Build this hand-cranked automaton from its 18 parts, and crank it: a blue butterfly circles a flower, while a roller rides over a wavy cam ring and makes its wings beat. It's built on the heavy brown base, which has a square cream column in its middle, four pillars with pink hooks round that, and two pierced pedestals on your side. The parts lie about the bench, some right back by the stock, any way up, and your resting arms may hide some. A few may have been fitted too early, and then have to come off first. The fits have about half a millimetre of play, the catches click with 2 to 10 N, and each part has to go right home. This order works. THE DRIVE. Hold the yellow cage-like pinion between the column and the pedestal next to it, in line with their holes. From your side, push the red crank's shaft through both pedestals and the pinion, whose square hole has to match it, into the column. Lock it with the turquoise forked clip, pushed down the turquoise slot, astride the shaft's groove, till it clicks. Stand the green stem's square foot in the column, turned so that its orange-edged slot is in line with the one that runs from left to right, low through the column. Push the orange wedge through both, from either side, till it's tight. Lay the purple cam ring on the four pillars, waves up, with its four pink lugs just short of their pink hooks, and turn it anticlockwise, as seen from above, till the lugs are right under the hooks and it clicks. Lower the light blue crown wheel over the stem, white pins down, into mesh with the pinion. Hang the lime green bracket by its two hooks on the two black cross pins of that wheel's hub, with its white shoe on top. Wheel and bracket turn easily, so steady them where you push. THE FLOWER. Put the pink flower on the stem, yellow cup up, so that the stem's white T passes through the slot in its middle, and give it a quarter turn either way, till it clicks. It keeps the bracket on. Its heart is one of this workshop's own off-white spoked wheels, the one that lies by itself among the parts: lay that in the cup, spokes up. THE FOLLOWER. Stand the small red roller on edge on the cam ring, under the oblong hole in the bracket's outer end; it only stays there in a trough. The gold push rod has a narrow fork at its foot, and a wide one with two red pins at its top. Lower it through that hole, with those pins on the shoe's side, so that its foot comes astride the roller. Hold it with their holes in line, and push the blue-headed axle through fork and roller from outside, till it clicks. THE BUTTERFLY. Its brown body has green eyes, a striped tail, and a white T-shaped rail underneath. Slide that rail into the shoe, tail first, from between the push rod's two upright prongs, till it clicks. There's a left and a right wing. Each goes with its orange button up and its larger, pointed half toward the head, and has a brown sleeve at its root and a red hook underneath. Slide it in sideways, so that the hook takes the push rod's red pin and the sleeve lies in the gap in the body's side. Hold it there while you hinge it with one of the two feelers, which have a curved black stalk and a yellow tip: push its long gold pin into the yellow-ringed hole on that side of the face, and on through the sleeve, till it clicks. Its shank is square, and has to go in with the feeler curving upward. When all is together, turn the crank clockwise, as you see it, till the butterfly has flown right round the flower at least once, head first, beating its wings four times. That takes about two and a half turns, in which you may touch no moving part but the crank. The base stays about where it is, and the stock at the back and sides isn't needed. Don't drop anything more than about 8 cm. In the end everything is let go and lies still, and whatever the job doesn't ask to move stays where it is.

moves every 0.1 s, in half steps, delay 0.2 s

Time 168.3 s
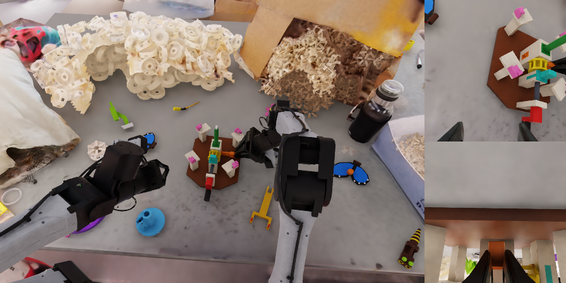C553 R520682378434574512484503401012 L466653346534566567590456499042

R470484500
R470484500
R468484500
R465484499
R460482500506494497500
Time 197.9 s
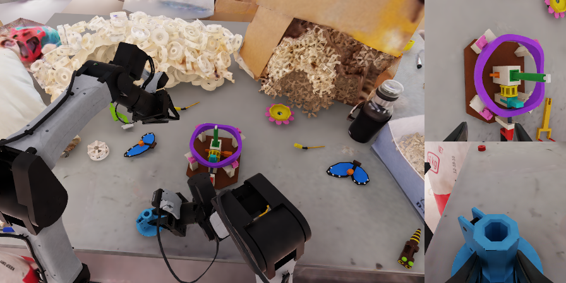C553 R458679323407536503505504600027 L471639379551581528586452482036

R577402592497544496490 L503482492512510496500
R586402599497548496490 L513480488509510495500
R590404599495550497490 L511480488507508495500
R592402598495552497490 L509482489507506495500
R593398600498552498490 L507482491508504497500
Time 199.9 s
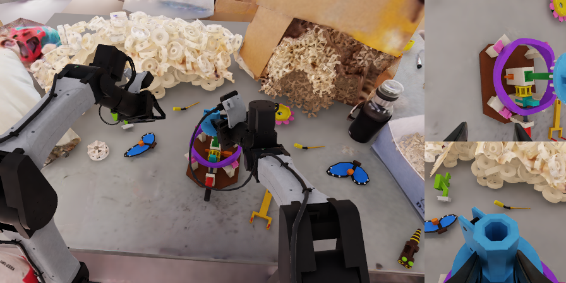C553 R504640379444535576581501559027 L464639380553579531585452477036

R506490503506502501490
R506490503506502501490
R504492501506502499490
R504494501
R504494501
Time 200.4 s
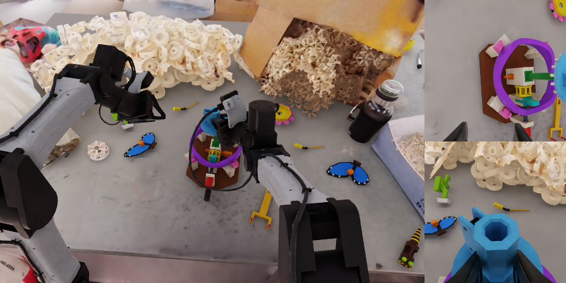C553 R504639379445533576581500559027 L464639380553579531585452477036

R502492502
R502494500
R502496500
R502496500
R502496500
R502496500
R500496498
R500496498
R500496498
hold
hold
R500496498
R500496498
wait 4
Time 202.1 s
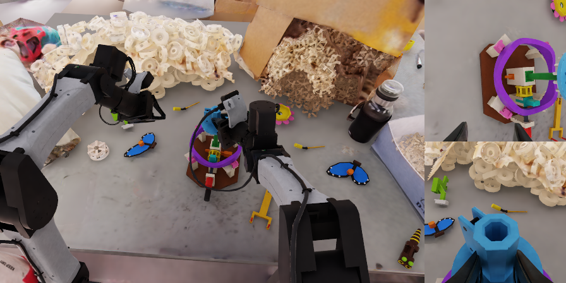C553 R504639380445532577581499558027 L464639380552579531585453478036

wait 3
R502506502
R504510501496500501490
R504518501
R504524501494500501490
R500528502492500501490
R501528504492500501490
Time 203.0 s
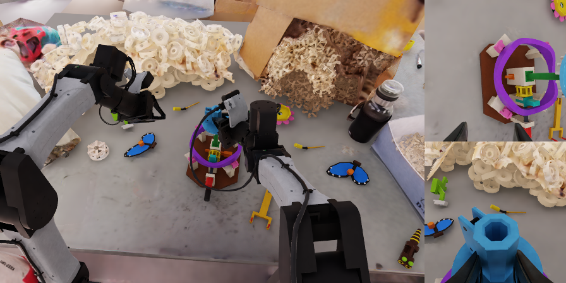C553 R505639380446532577582499558027 L464639380552579531585453478036

R499526504494500501490
R499526504494500501490
R499526504494500501490
R499524504494500501490
R499522506494500501490
R499522504
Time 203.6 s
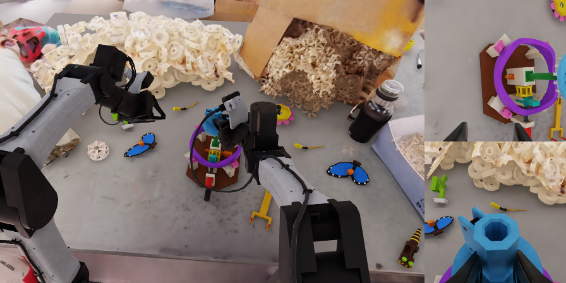C553 R505640379446533577582499558027 L464639380552579531585453478036

R499516504
R500506502
hold
hold
hold
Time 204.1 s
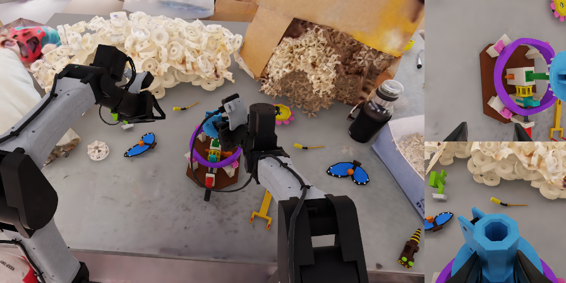C553 R505643380446535576582501558027 L464639380552579531585453478036

R501534492490500499509
R504572485477502497500
R502572488482500498500
R501562492490500499500
R501554492494500499500
R501550492
R501560492492500499500
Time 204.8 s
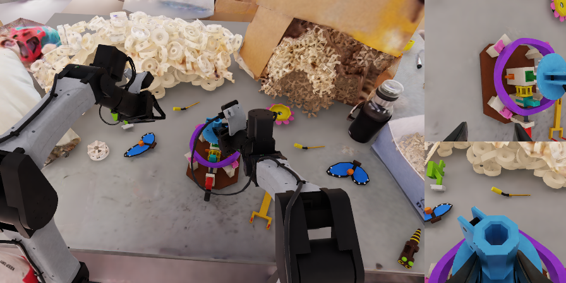C553 R505649379446537575582502558027 L464639380552579531585453478036

R501570490488500500500
R501566492490500499500
R501556490492500499500
R501556490492500499500
R500558488492498499500
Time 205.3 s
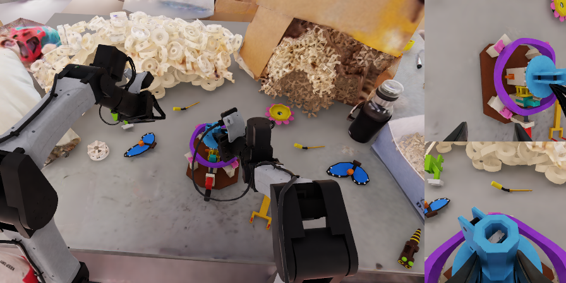C553 R505656379445536575581502558027 L464639380552579531585453478036

R500560488490498499500
R500560488490498499500
R498552488490498499500
R498548486492498499500
R499524492496498499500
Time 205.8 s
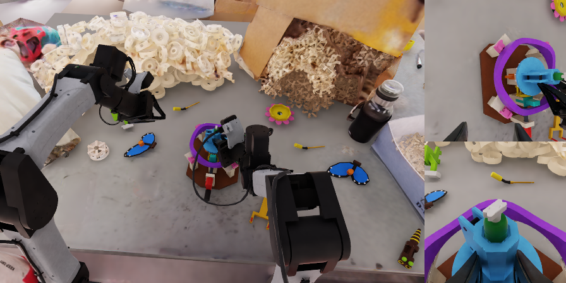C553 R505663380445536576581502558027 L464639380552579531585453478036

R498504500502498500500
R498506498
R498506498
R498506498
R498506498
R500506498
R498506498
R498506498
R500506498
R500506498
R500506498
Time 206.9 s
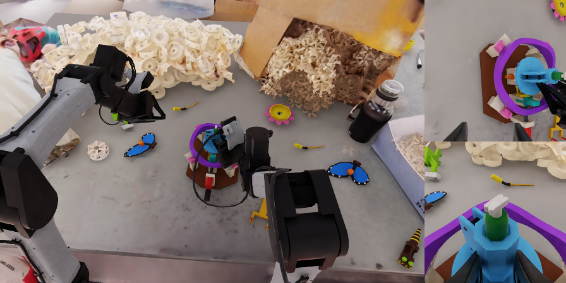C553 R505663380445534576581501559027 L464639380552579531585453478036

R500506498
R500506498
R500506498
R500506498
R500506498
R500506498
R500506498
R500506498
R500504498
R500504498
R500506498
R500504498
R500504498
R500504498
R502504500
R502504500498502500524 L500500500500500500506
R500504498498502500524 L500500500500500500506
R500500500498502500514
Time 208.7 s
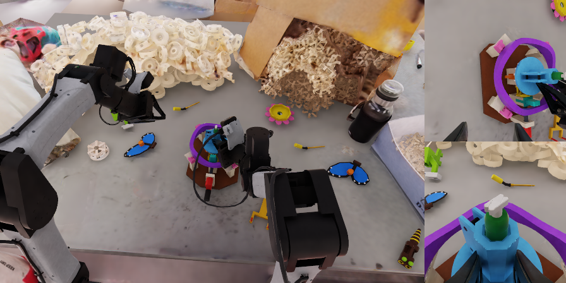C553 R505663380444534576581501559032 L464639380552579531585453478037

R502492502
R503488506
R503486506
R506488497502500500500 L483504521507492507500
R509488489 L463510541516482516500
R514486472500498500500 L433522568530468526500
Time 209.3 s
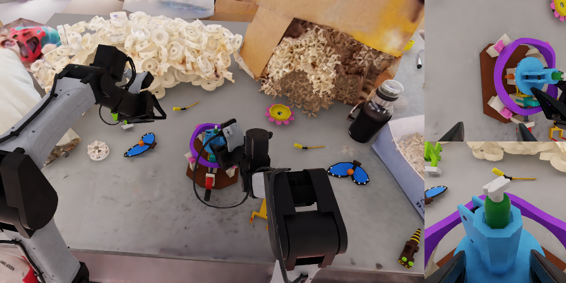C553 R505665379445536575581502559050 L464639380552579531585453478041

R524482454500496498500 L409530589539456533500
R532470453502498500500 L383528603550446538500
R532456457506498501500 L368510613558440540500
R517460473508496501500 L364504614564436540500
R504470483506494501500 L364494614566434539500
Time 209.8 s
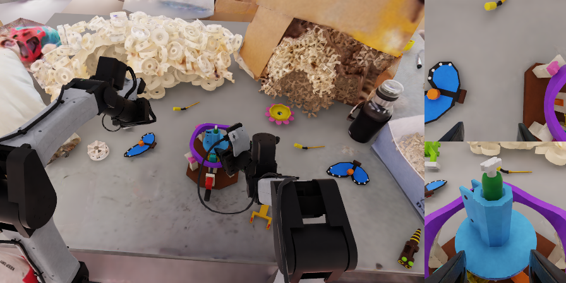C553 R509665374446538575582502557050 L454650388533583544594469489041

R493484491504494501500 L366496609565432535500
R493490491502494502500 L365502607563432534500
R493488491504494501500 L374522594555436531500
R493488491504494501500 L382534581546440528500
R495486493504494501500 L415524560533458520500
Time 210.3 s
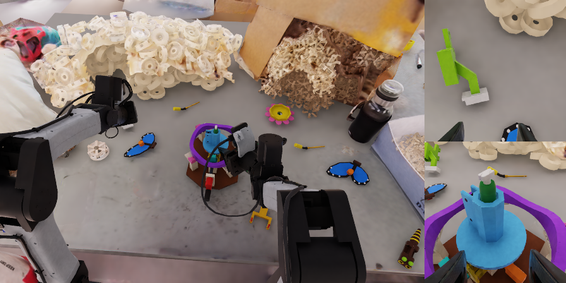C553 R511661372447536577582502557050 L429661405489569572597494521041

R496484499 L443510544524474515500
R498488500 L468486529521484507500
R500494502 L479474523519490505500
R502498502 L484474518515492504500
R503498504 L486478514512494502500
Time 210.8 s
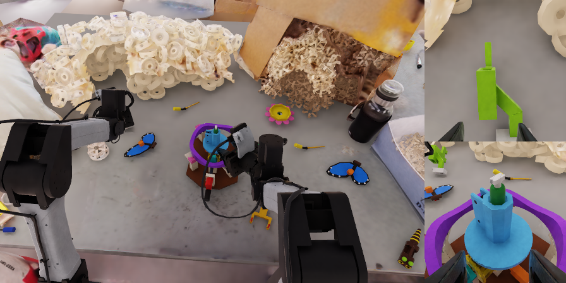C553 R510660371444535575581502559050 L417671412468559574592501539041

L487482512510494503500
L487482512510494503500
L489486510508496501500
L493492507
L496496503
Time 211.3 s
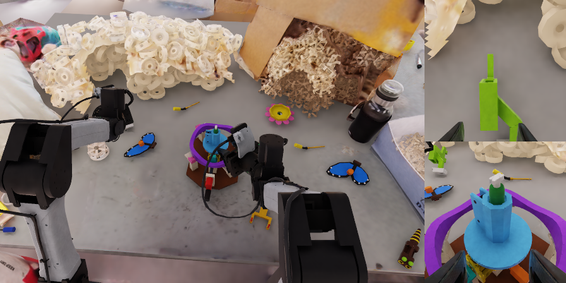C553 R511660371444535575581502559050 L416669414466556576591500541041

hold
hold
hold
hold
L500508512498502500500
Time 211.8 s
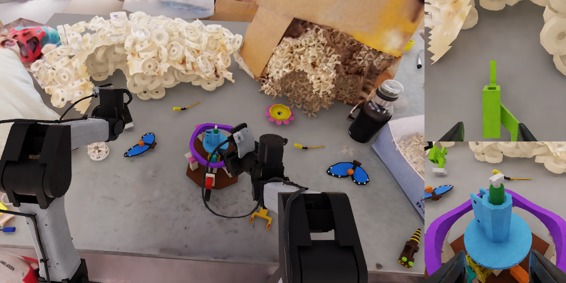C553 R511660371444535575581501559050 L415668414465554577591500542041

L497516525498506498500
L494520533
L493516535500506500500
L496508531502506500500
L500500530502508500500
L501496524502508500500
L499496522502504500500
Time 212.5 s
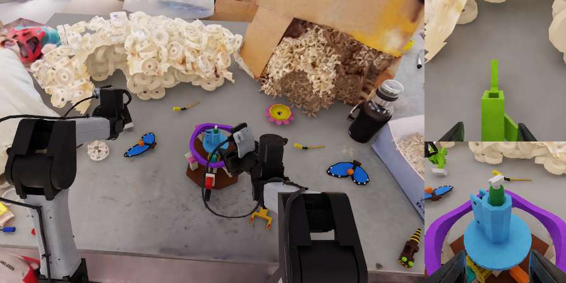C553 R511660371444534576581501559050 L413674418465556575591500542041

L497498519
L497502519502500502500
L494502517
L496498515
L495492511
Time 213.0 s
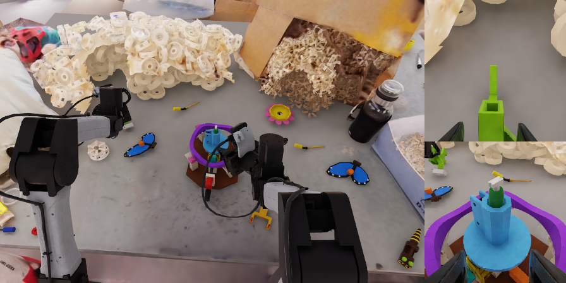C553 R511660371444534576581501559050 L412675421465556576591500542041

L497488508
L499488510
L501488508
L501488508
L501490508
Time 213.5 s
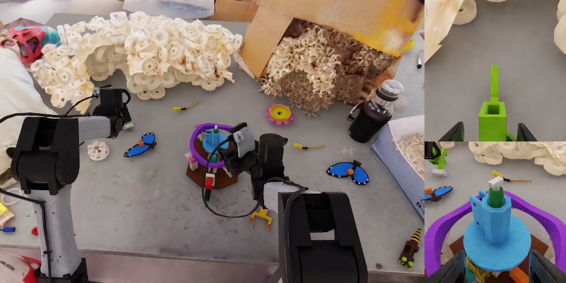C553 R511660371444534576581501559050 L411676422465556575591500542041

L501494504
hold
hold
hold
L500502500500500498491
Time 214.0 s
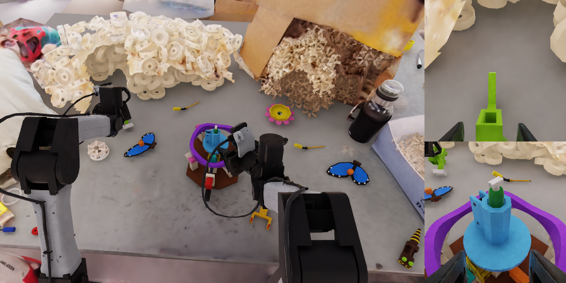C553 R511660371444534576581501559050 L412674423465554576591500542041

L500502500500500498491
L500502500500500498482
L502502500500500498482
L502502500500500498483
L502502500500500498487
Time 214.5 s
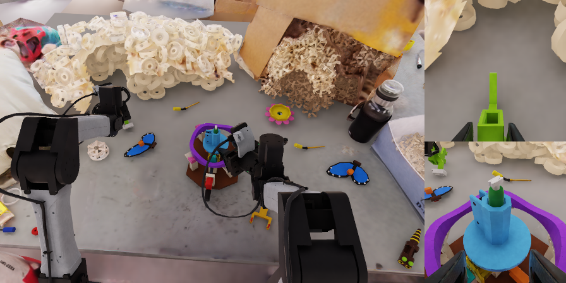C553 R511660371444534576581501559050 L411674423465554576591500542023

L502502500498500500492
L502502500498500500492
L502502500498500500492
hold
hold
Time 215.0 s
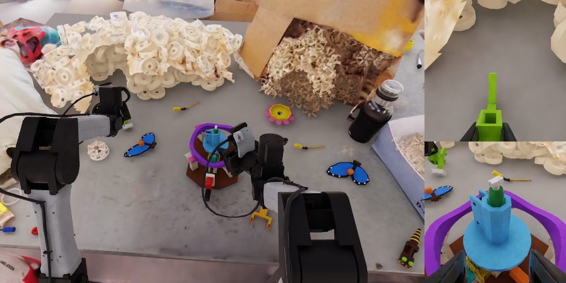C553 R511660371444534576581501559050 L411674423465554576591500542018

hold
hold
hold
hold
hold
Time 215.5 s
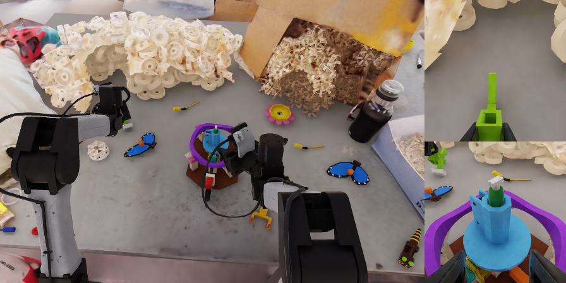C553 R511660371444534576581501559050 L411674423465555576591500542018

hold
L501502492496500499490
L502500486490500497490
L515492474484504486490
L529484464476506475490
L555476442465510454490
L578470425457514437490
L597462412449514422490
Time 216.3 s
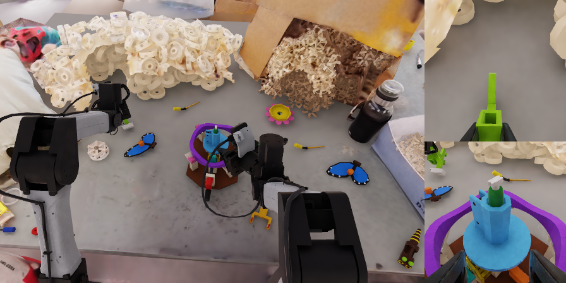C553 R511660371444534576581501559050 L413674422468561573591498542018

L604454405446510413490
L604444407443502411490
L602440403439496409490
L598438406435490412490
L596450406429488413490
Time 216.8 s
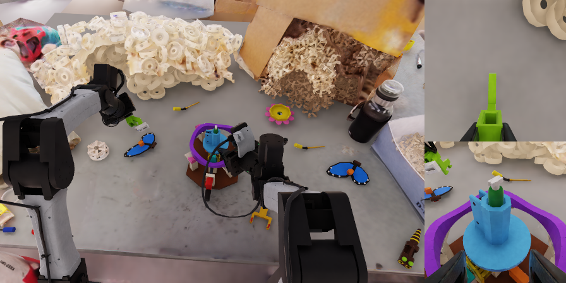C553 R511660371444534576581501559050 L429668411506585552586469541018

L596472406420484416490
L596482404412482417490
L596474408410478419490
L597460414410476419490
L596454422412474421490
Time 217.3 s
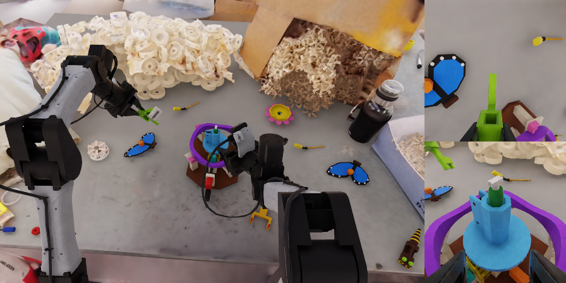C553 R511660371444534576581501559050 L445657402546586523561451562018

L597452430413472423490
L596468436411472425490
L591478445411472427490
L592492449416476433490
L586506452419478438490
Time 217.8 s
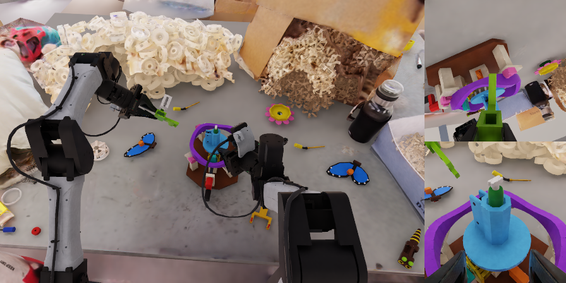C553 R511660371444534576581501559050 L460652394577564499530466589018

L573504462437484454490
L563492471457488466490
L544474482479494477490
L528468484490496483490
L513462488498498488490
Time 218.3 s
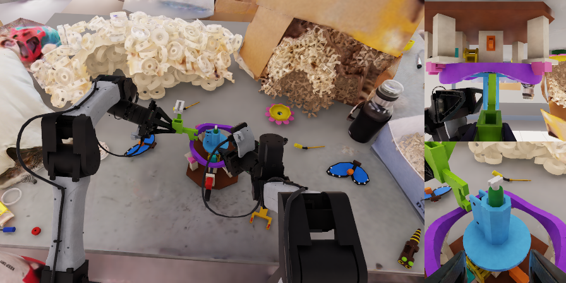C553 R511660371444534576581501559050 L474660386591540486515500599018

L506462487499498490490
L504462487499498492490
L504462485497498492490
L504462485497498492490
L504462487499500492490
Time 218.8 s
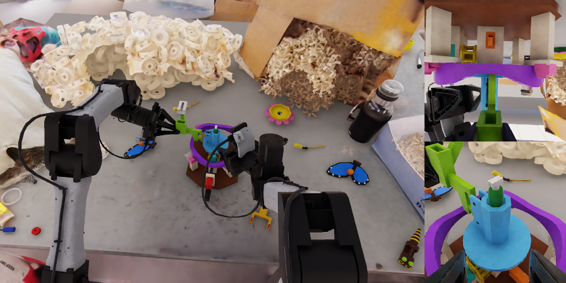C553 R511660371444534576581501559050 L476660386592537486514501599018

L505470491499500494490
L503484494
L503496495
L501500496
hold
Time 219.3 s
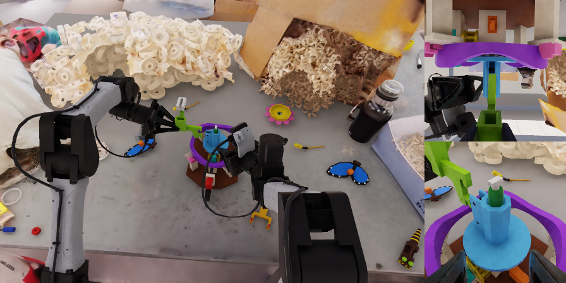C553 R511660371444534576581501559050 L476655385593535487514500599018

hold
hold
hold
hold
hold
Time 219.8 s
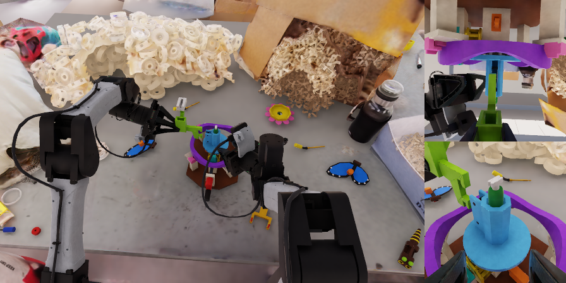C553 R511660371444534576581501559050 L476655384593534486514502599018

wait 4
L500504502
L500504500
L500506500
L500506500
L500504500
L504506501
L508508503502502500490
L514508502
L516508502502504500490
L516508502
L514506502502504500490
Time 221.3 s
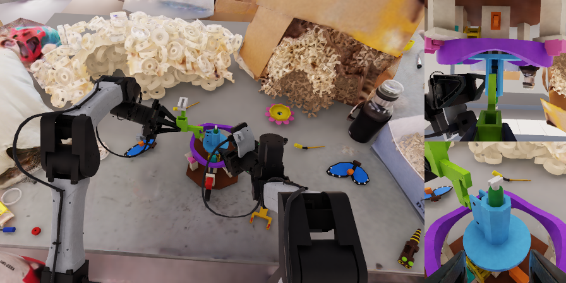C553 R511660371444534576581501559050 L478655384593534486515501599018

L508512503
L505512503
L502516502
L500518502
L500518502
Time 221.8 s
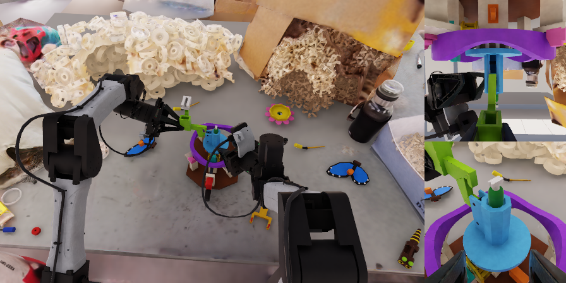C553 R511660371444534576581501559050 L480653384593534485517498599018

L500518502
L500516500
L500508500
hold
hold
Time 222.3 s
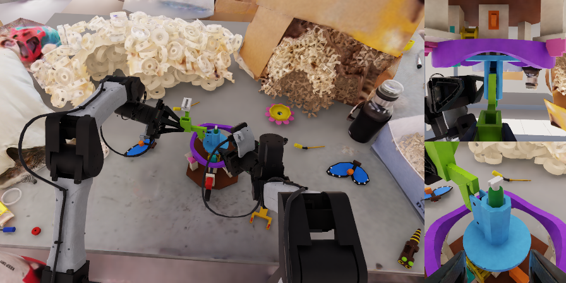C553 R511660371444534576581501559050 L480655385593534484517499599018

hold
L492500499
L485500496498500500490
L480502499
L480502501496496501490
L478502505496494501490
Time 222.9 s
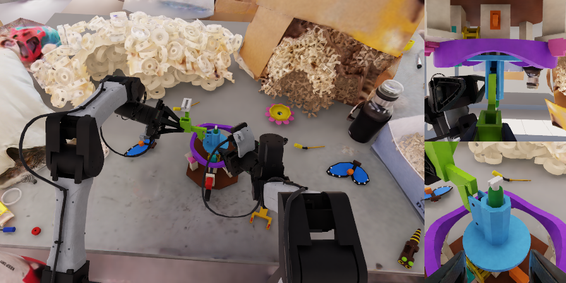C553 R511660371444534576581501559050 L480655384593534483518499598018

L478502505494492501490
L482502502496492501490
L488502500496494501490
L492496501
L492486503
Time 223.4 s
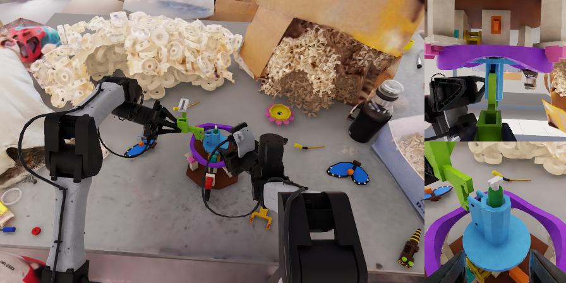C553 R511660371444534576581501559050 L477657384593534484516502599018

L492484503
L492484503
L494484501
L496484499
L498482498
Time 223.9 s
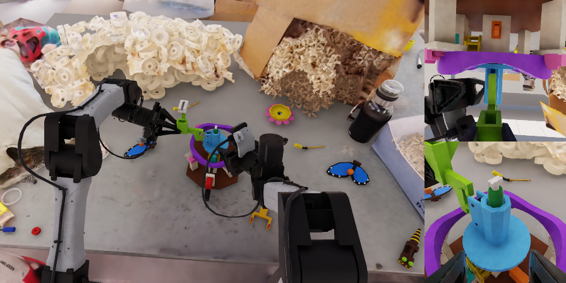C553 R511660371444534576581501559050 L477658385593534485515503599018

L500486500
L500492500
hold
hold
hold
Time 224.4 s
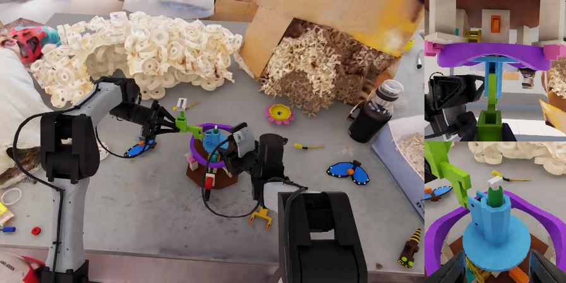C553 R511660371444534576581501559050 L476656384593534486514502599018

L501500506504494497490
L500500512508486497490
L497498496504484497490
L496492486502484498490
L497490496504490497490
L501494506504494497490
L502500514
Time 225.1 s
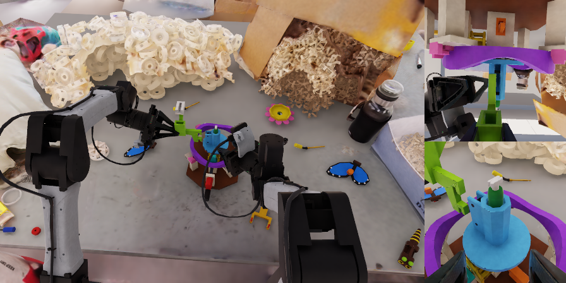C553 R511660371444534576581501559050 L476656381594534492507503600018

L501506508
L501506504
L500506502
L500506500
L500506500
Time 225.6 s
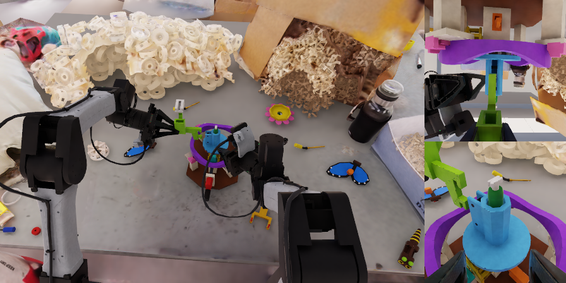C553 R511660371444534576581501559050 L476655382594534494505502600018

L500506500
hold
L500504500
L500504500
L500504500
L500504500
L500504500
L500504500
L500504500
L500504500
L500504500
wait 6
L506504499500502500490
L514504500500504500490
L520504499502506500490
L526502500504506499490
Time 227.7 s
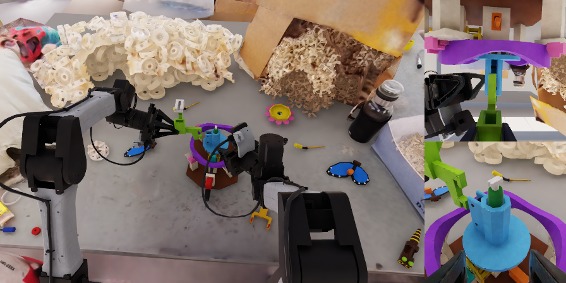C553 R511660371444534576581501559050 L476655382594533495505501600018

L525494505506506499490
L523488505508506499490
L517488506506504499490
L511488507506502499490
L509490505
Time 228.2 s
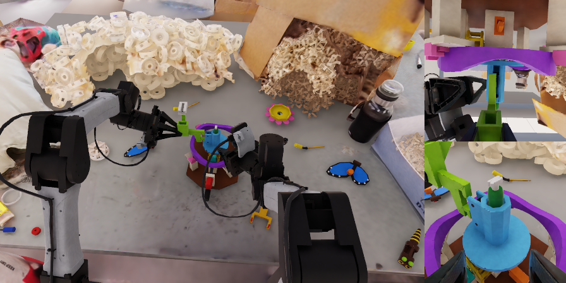C553 R511660371444534576581501559050 L478657382594533492507503600018

L509490505
L509490505
L508490503
L506492503
L504494501
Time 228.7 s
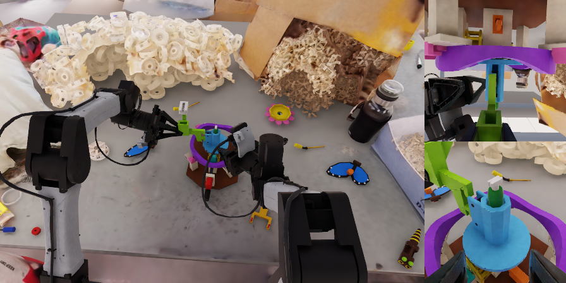C553 R511660371444534576581501559050 L479656382594533492508501600018

L502496502
hold
hold
hold
hold
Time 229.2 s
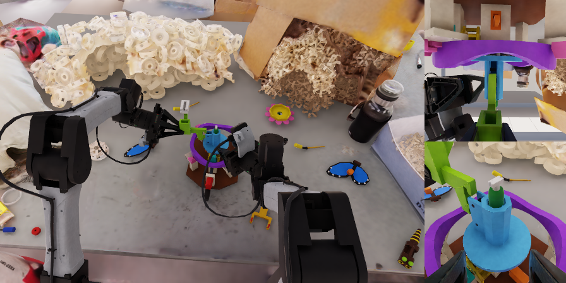C553 R511660371444534576581501559050 L479656382594533492508500600018

L502500500
L506498499500502500490
L510498501
L512498500502504500490
L516502500
L516506498500506500490
L514506498
L518506496
